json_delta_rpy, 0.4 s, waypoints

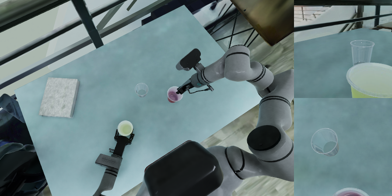R 294 -242 174, 22 20 -95, 24 -96 -14, 3. L 275 74 43, 65 -68 -34, -72 -69 0, 56. Camera 167 14 855, 24 -14 -96, -52 -86 0

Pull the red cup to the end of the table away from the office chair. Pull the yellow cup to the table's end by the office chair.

{"right": {"position": {"x": -9.4, "y": -160.1, "z": -29.2}, "rotation": {"roll": 0.0, "pitch": 0.2, "yaw": -15.7}, "grip": 0.02}, "left": {"position": {"x": -10.2, "y": 164.1, "z": 7.8}, "rotation": {"roll": -0.2, "pitch": 0.0, "yaw": 19.2}, "grip": 0.82}}
